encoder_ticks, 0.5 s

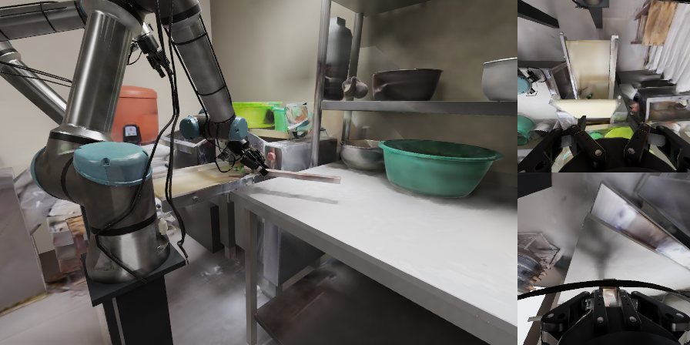R joints 112 -67 124 -153 -140 82, 487 -184 135, 35 -68 -64, 89 46 0, 25. L joints 71 -127 112 -104 -81 -17, 375 362 487, 50 0 -87, -1 100 -1, 88. Camera -78 -794 378, 63 72 -29, 75 -66 0
3324,1283,3458,308,457,2982,25,2862,602,3325,867,1124,1859,88

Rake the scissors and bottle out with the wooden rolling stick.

3377,1257,3521,148,556,2773,0,2862,602,3325,867,1124,1859,88
